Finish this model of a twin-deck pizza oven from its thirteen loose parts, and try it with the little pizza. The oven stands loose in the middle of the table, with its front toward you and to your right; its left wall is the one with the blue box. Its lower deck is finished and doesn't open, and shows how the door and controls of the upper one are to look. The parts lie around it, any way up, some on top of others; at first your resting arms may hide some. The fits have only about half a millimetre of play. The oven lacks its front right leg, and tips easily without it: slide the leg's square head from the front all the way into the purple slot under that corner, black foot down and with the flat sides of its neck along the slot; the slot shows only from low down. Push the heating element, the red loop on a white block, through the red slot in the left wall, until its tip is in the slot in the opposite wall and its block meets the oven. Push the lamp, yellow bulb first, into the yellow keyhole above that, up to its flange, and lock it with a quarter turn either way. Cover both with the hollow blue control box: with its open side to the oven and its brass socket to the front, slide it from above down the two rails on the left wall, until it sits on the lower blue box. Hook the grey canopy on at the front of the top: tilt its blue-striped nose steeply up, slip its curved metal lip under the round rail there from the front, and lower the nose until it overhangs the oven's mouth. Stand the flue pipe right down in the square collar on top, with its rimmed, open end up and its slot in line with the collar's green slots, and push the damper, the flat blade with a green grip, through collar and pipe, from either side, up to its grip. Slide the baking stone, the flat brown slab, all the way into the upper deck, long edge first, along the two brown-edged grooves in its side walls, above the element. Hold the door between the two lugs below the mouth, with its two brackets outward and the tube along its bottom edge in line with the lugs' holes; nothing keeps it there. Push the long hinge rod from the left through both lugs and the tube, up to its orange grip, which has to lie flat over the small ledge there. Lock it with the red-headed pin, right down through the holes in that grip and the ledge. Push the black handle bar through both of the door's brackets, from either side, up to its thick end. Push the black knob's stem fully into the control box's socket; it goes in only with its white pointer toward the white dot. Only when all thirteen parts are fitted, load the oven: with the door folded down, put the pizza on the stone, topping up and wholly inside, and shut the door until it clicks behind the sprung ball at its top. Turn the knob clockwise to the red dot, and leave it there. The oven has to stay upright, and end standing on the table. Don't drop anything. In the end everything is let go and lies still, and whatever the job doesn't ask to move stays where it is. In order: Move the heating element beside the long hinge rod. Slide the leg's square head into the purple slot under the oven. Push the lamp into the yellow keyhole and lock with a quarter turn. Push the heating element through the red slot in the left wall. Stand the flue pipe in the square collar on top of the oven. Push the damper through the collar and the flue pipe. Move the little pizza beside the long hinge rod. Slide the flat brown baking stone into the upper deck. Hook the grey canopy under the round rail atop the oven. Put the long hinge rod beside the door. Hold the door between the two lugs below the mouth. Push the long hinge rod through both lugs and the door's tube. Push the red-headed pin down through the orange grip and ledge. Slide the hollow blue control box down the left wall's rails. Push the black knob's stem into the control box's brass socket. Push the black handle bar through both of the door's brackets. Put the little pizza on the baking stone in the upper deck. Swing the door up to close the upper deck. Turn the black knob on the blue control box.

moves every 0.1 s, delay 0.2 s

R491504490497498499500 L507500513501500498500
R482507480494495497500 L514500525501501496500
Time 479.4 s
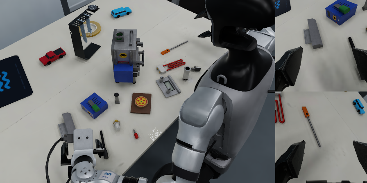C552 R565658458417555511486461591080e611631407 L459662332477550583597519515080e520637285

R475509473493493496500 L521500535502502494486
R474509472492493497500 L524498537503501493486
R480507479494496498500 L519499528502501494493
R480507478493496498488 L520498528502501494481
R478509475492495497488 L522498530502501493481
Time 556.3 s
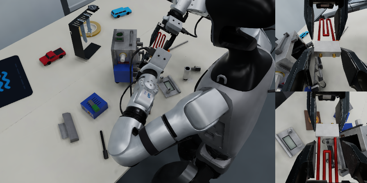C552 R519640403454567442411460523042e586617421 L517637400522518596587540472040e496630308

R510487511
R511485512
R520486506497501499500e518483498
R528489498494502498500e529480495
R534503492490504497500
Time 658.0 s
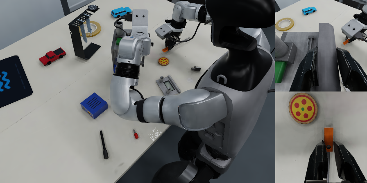C552 R536675446478596484445501583014e578620421 L503630417506548588600499494028e495627339

R497497499
R497497500
R497497500
R498497500
R498498499
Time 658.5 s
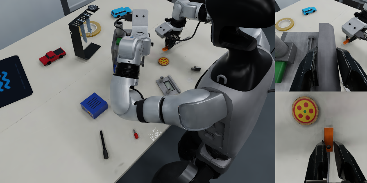C552 R536675445477596483445502583014e579619421 L503630417506548588600499494028e495627339

R498499499
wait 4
L500500499
L499499499
L500499499500500500514
L500499500500500500512
L500499499500500500509
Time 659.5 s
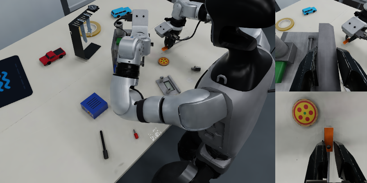C552 R535674445477596483444501583014e579619421 L503630417505548588600499494029e495627339

L500500499
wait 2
R505491495500497500490 L500499497
R509481489500494500490 L500498495
R507478476499490500490 L500496492
R503481465499487499490 L501495490
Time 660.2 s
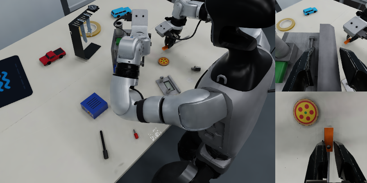C552 R537671444477596483442500582014e581617421 L502630417504547588600500495038e495627338

R500486467499488499490 L501495490
R498489466499488499490 L502495489e494494490
R495491463499488500490 L501494488e493492489
R494490460499486500490 L502494487
R492491459500486500490 L502489492501501498500
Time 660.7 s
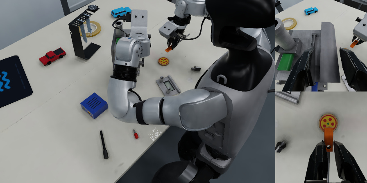C552 R537664430481596478428502569014e586613422 L501628412503548588600500497038e494626336

R491493460500486500490 L496485495503500497500
R491495459500486499490 L493485496503499497500
R495499473499491499490 L494490498502499498500
R495500474500492499490e489496501 L490490493504498497500
R493501471500490499490e485497501 L484488487506496496500
